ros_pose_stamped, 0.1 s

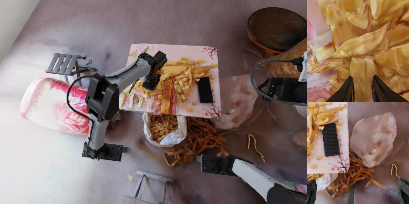R 271 -356 323, 49 -1 -87, -1 -100 1, 98. L 381 83 35, 1 0 -100, 94 -35 1, 25. Camera 55 5 731, 32 9 -94, 11 -99 -5
right_pose: {position: {x: 0.2709, y: -0.3560, z: 0.3228}, orientation: {x: 0.968, y: -0.004, z: 0.252, w: 0.006}}
right_gripper: {position: 0.0982}
left_pose: {position: {x: 0.3808, y: 0.0830, z: 0.0354}, orientation: {x: 0.821, y: 0.571, z: 0.003, w: 0.003}}
left_gripper: {position: 0.0251}

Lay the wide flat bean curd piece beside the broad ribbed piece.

right_pose: {position: {x: 0.2710, y: -0.3559, z: 0.3229}, orientation: {x: 0.968, y: -0.004, z: 0.253, w: 0.006}}
left_pose: {position: {x: 0.3755, y: 0.0851, z: 0.0688}, orientation: {x: 0.821, y: 0.570, z: -0.004, w: -0.011}}
left_gripper: {position: 0.0215}
